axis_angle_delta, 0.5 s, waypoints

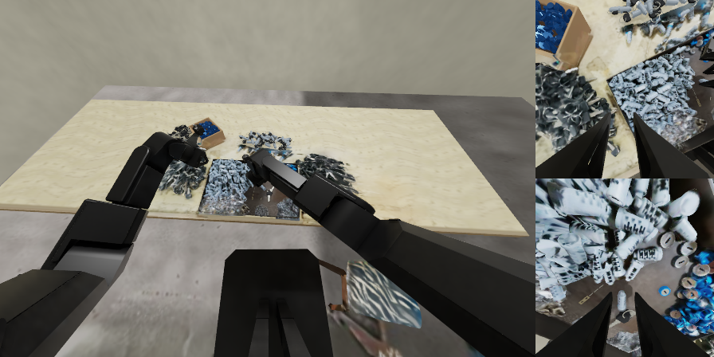R 529 53 26, 0 0 -100, 65 -76 0, 31. L 581 282 131, 37 -20 -91, -50 -87 -1, 31. Base. Camera 216 24 614, 50 0 -87, -1 -100 0

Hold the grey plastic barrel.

right position: -0.1 0.1 -0.5; rotation: 0.93 -0.20 -0.32 0.2; gripper: 3.2
left position: 0.0 0.0 0.0; rotation: 0.77 0.24 0.58 0.1; gripper: 3.2
base: 0.0 0.0 0.0
